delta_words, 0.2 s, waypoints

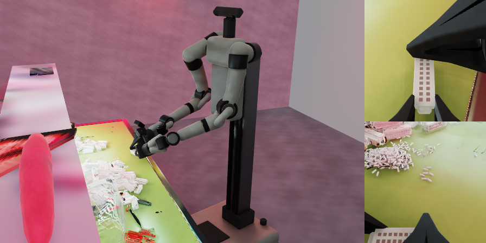R -256 791 1781, -69 35 -63, -68 0 74, 0. L -223 807 1748, -58 52 63, 74 1 67, 16. Base. Camera 825, 0 34 94, 100 0 0

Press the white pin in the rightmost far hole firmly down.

R right 6 down 12 away 6 tipaway 2 tipright 3 open 1 L right 1 down 2 away 2 tipright 1 close 7
